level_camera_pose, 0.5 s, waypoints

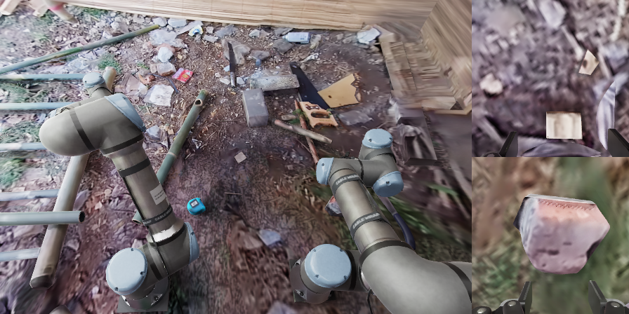R 462 942 468, 14 98 -14, 51 5 86, 58. L -544 1038 863, -1 100 0, 88 1 -47, 87. Camera 1070, 1 82 57, 100 -1 0
R616736367514598486551505586058 L364760466499600500588501453087

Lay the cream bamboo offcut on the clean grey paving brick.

R616736367514598488551504586058 L364761466499600500588501453087
